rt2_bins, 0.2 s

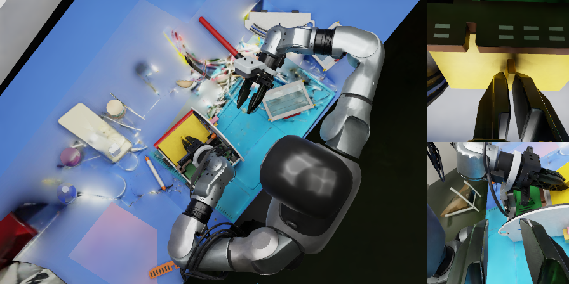R 214 -111 189, -8 94 -32, 86 -10 -51, 26. L 302 19 76, 71 -16 -68, 23 97 1, 6. Camera 130 154 1206, 10 -15 -98, -84 -55 0

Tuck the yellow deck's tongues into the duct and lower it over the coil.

0 128 128 128 128 128 128 175 128 128 128 128 128 128 255
